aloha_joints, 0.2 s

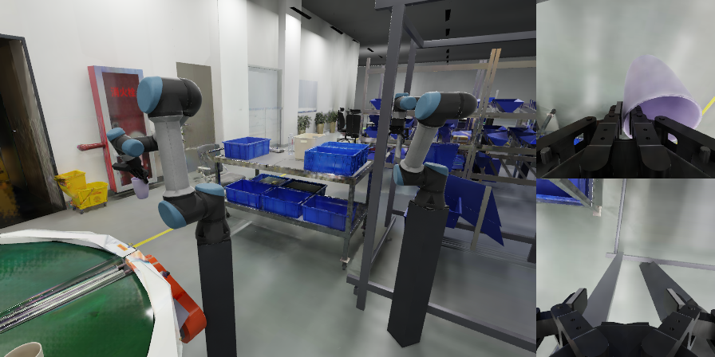R joints -205 -117 117 -90 -89 19, 328 -602 365, 1 1 -100, -69 -72 -1, 85. L joints -146 -84 118 -131 -114 -108, 396 909 225, 33 -27 -91, 63 77 0, 7. Camera -1053 665 646, 91 -27 -30, -29 -96 0
[-2.551, -1.461, 2.051, -2.294, -1.987, -1.893, 0.08, -3.575, -2.049, 2.040, -1.568, -1.560, 0.326, 1.00]

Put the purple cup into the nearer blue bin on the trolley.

[-2.578, -1.465, 2.045, -2.285, -1.990, -1.895, 0.00, -3.575, -2.049, 2.040, -1.568, -1.560, 0.326, 1.00]
